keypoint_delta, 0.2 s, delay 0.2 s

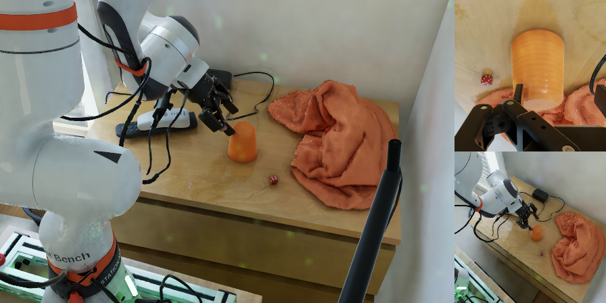R 15 794 891, 64 77 -8, 12 0 99, 78. Camera 876, 0 71 71, 100 0 0

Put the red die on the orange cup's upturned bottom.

R569418469451539550417540497
